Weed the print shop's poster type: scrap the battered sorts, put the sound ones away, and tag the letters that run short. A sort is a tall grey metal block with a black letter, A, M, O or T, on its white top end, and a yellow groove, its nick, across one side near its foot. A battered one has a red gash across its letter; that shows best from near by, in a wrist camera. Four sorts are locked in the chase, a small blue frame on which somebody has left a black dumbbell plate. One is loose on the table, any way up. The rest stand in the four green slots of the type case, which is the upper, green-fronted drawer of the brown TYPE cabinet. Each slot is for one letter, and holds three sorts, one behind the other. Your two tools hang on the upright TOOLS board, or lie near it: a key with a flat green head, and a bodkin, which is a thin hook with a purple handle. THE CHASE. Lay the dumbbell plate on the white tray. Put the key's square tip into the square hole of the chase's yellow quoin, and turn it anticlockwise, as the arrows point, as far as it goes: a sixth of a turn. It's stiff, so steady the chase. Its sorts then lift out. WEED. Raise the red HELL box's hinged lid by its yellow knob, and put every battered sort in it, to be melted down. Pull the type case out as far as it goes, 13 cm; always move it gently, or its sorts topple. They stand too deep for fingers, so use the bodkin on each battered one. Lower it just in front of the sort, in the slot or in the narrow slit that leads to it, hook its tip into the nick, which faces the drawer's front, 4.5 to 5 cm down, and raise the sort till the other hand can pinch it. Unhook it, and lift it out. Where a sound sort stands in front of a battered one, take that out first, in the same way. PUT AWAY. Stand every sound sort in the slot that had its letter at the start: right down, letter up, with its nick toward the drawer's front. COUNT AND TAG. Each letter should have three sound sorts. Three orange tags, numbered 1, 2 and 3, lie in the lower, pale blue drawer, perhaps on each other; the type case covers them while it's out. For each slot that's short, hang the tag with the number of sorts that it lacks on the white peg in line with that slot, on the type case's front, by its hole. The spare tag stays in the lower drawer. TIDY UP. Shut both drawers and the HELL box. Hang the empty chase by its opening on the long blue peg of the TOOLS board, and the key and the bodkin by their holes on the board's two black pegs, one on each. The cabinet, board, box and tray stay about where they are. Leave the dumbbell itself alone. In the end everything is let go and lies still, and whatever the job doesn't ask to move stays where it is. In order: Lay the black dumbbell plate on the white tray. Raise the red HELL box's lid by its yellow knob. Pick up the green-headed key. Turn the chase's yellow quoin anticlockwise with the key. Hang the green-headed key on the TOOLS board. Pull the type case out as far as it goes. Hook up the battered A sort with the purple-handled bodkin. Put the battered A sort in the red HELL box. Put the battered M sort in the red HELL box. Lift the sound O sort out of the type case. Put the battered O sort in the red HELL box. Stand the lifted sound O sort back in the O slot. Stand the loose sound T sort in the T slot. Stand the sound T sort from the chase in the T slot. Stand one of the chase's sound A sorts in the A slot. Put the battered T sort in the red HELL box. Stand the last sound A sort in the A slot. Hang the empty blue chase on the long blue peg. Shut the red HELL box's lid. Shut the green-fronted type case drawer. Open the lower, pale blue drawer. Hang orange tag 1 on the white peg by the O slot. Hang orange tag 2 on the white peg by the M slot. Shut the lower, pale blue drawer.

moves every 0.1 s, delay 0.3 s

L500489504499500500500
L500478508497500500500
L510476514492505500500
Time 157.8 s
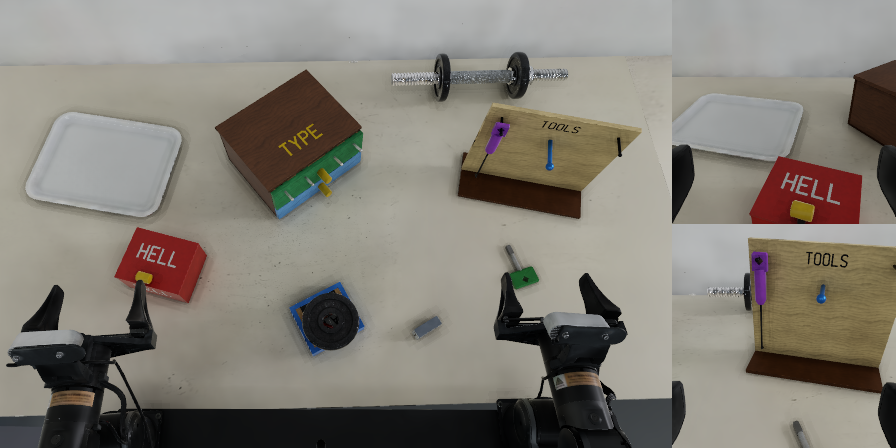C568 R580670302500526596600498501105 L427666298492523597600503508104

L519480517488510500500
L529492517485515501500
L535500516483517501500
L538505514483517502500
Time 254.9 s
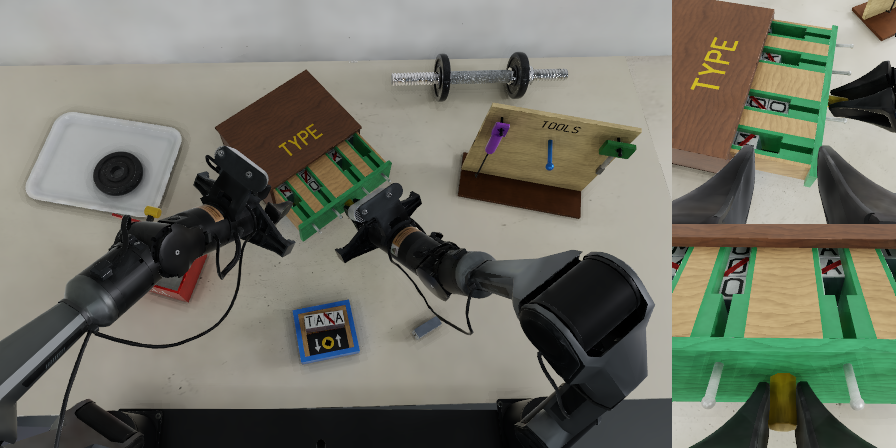C568 R515698338446554564577500564014 L486668331546568557577500437036

R511501486
R510501488
R509501489499500500490
R508501490
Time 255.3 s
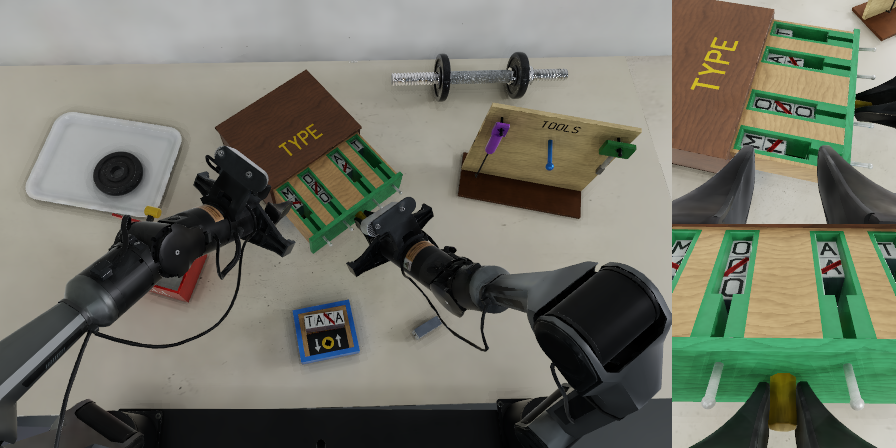C568 R518698334446554565577500564014 L486668331546568557577500437036

R508501490
R508501490
R508501490
R506501492
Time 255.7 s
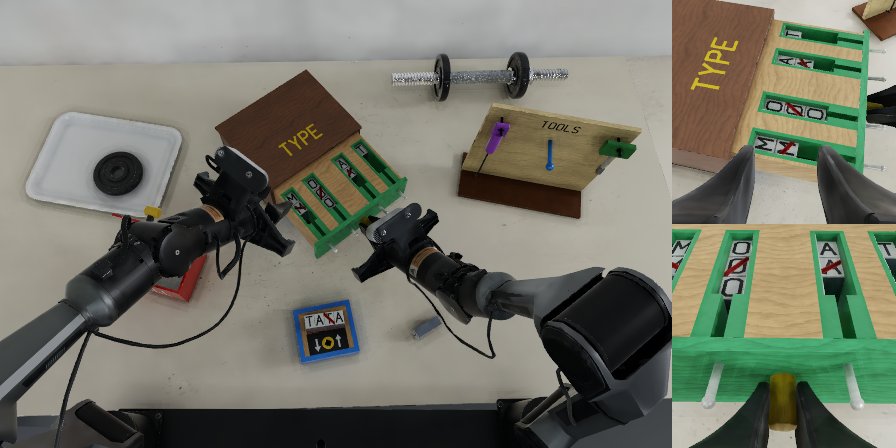C568 R520698332446554565577500564014 L486668331546568557577500437036

R505501494
R504501495
R504501496
R504501496
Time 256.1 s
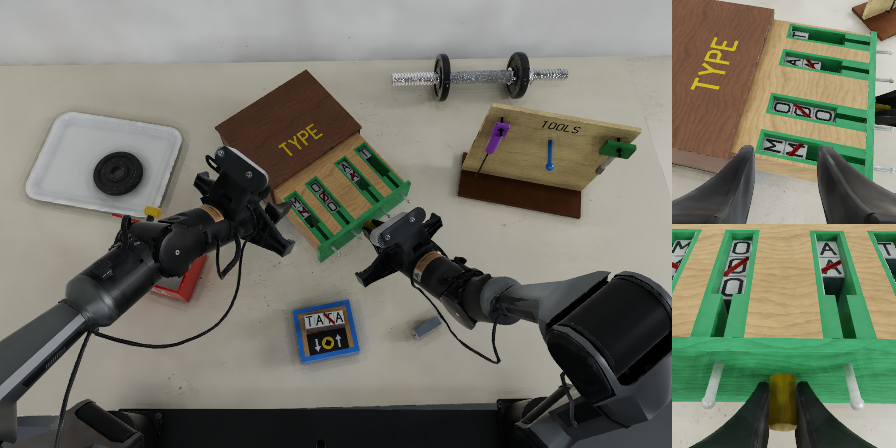C568 R521698331446554565577500564014 L486668331546568557577500437036

R503501496
R503501497
R502501498
R502501498
R501501498
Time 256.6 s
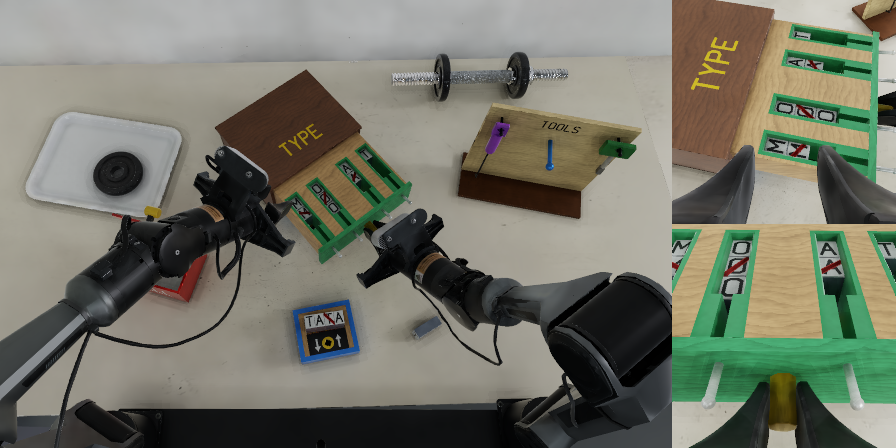C568 R521698330446554564576500564014 L486668331546568557577500437036

R501501498
hold
hold
hold
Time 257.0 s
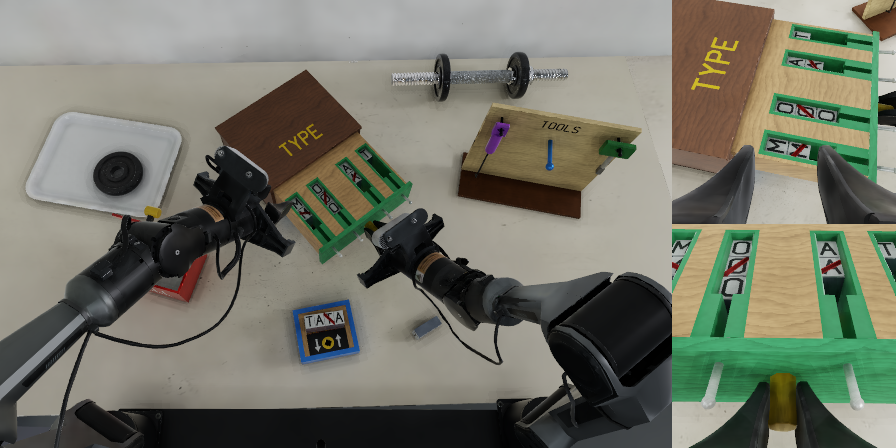C568 R521698330446554564576500565014 L486668331546568557577500437036

R500499499500501500519
R500499499500501500519
R500499501501500500513
R497497505
R497497505
R497497504
R497497504
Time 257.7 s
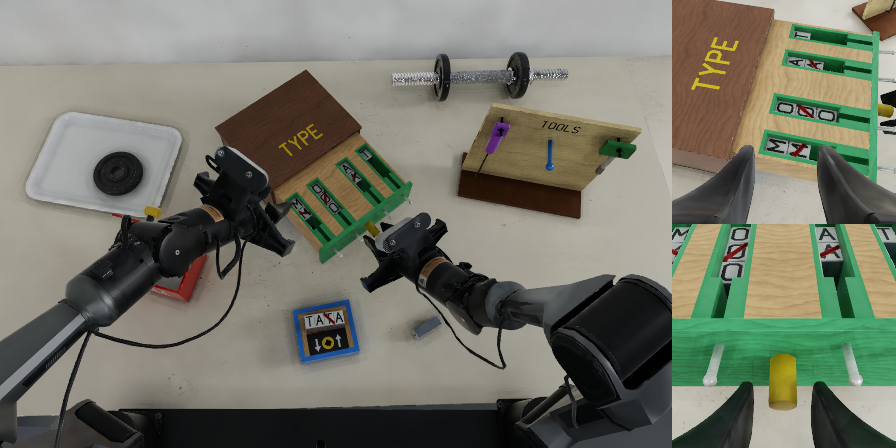C568 R523699329446556564577501564031 L486668331546568557577500437036

R503492496
R509488488
R518480487502503498500
R526477488502506495500
R535474501502513493500
